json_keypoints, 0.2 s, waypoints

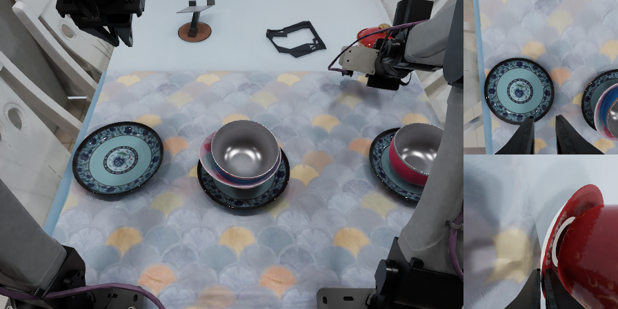R 531 -341 32, 68 -14 -72, 70 -16 69, 3. L 336 164 256, 24 2 -97, 3 -100 -1, 15. Camera -86 -9 553, 58 2 -82, 1 -100 -1
{"right": {"points": [449.6, -324.6, 118.9, 522.8, -339.4, 24.3, 539.2, -343.1, 40.4]}, "left": {"points": [307.0, 161.5, 372.2, 336.7, 146.1, 255.6, 335.6, 181.4, 256.0]}}

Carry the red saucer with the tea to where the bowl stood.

{"right": {"points": [453.0, -324.6, 150.4, 535.7, -341.7, 64.6, 548.4, -344.5, 79.7]}, "left": {"points": [306.8, 161.6, 372.2, 336.4, 146.1, 255.6, 335.4, 181.4, 256.0]}}
